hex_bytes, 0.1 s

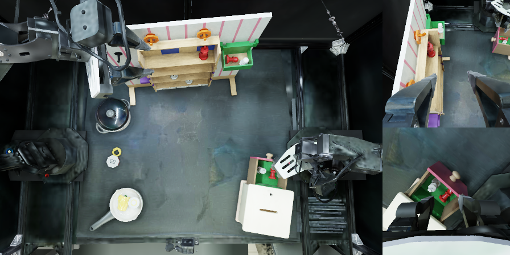R 290 703 -32, -7 97 -23, 84 18 52, 40. L -81 422 177, 82 56 13, 14 2 -99, 39. Camera 855, 1 99 11, 100 -1 0

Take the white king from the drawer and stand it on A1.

7E07EB7FE7C887B74B4F8800800800800800800553
